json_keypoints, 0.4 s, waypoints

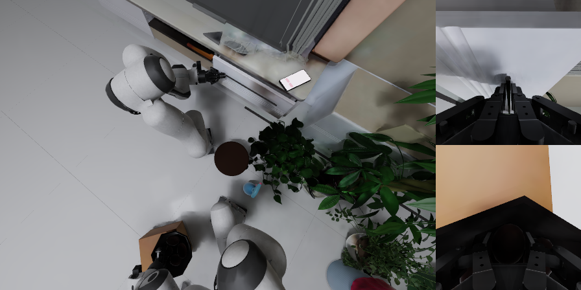R -353 -283 -1, 4 15 -99, 24 96 15, 43. L 275 581 101, 97 -24 -2, 3 1 100, 8. Camera 33 -1 825, 9 22 -97, 94 -33 1
{"right": {"points": [-357.8, -301.1, 118.0, -360.5, -313.7, -5.4, -345.2, -253.2, 4.2]}, "left": {"points": [158.6, 609.5, 103.8, 275.4, 580.8, 114.7, 274.7, 580.6, 87.2]}}

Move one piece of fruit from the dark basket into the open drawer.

{"right": {"points": [-357.9, -303.8, 216.0, -360.9, -316.8, 92.7, -345.9, -256.2, 102.1]}, "left": {"points": [32.5, 517.3, 102.8, 148.1, 484.2, 109.9, 147.4, 483.8, 89.8]}}
